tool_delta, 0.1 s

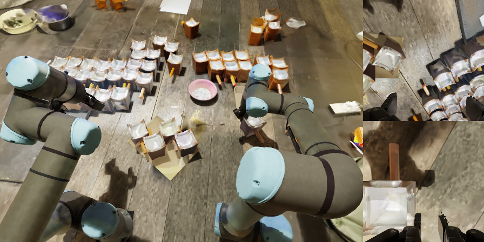R 315 854 588, 5 100 2, -94 5 -35, 24. L -323 594 489, 5 87 49, -84 -23 49, 87. Camera 1009, 1 83 55, 100 -1 0

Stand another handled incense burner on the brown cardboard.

R510468502502501500499 L500500500500500500501
